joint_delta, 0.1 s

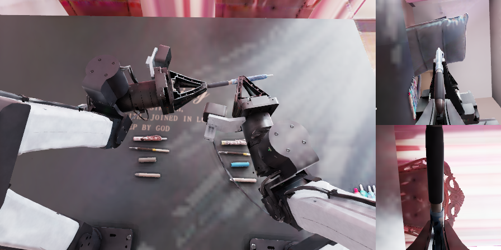R joints 29 79 12 66 15 -89, 335 -96 176, 97 23 -2, 2 0 100, 9. L joints -15 101 34 66 62 -81, 322 -6 176, 23 -97 -1, -12 -4 99, 9. Camera 59 -11 557, 41 6 -91, 7 -100 -3

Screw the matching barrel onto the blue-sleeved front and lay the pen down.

R501500500500503500491 L500500500500500500491
